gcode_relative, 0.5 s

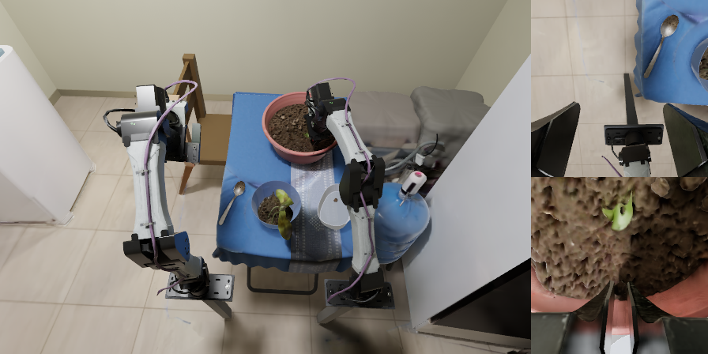R 511 -117 123, 41 10 -91, 26 -97 0, 13. L 279 291 317, 48 -2 -88, -3 -100 1, 87. Camera -176 32 988, 52 3 -86, 4 -100 0

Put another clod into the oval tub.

T1 G91 G1 X-71.3 Y-28.3 Z27.6 A2.4 B-9.3 C-0.5 S0.0
